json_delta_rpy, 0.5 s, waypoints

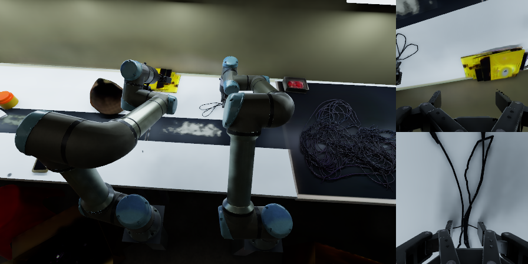R 714 -93 13, -1 0 -100, -99 -13 1, 44. L 647 254 258, 66 -18 -73, 26 97 0, 88. Camera -199 31 1067, 55 1 -84, 6 -100 2

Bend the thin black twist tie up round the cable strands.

{"right": {"position": {"x": 1.7, "y": -0.5, "z": 6.9}, "rotation": {"roll": 0.2, "pitch": -0.3, "yaw": -0.2}, "grip": 0.49}, "left": {"position": {"x": 0.0, "y": 0.1, "z": 0.0}, "rotation": {"roll": -0.2, "pitch": 0.3, "yaw": 0.1}}}
